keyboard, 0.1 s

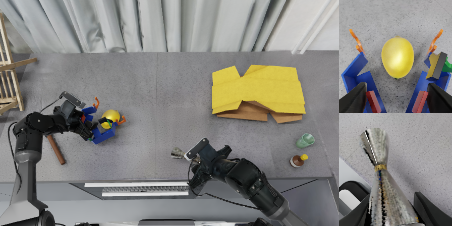R 88 702 197, -33 86 39, 73 -2 68, 42. L -292 718 355, 33 81 49, 81 3 -59, 61. Camera 864, 0 88 47, 100 0 0

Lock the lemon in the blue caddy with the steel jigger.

R> x10 L> f2 x1
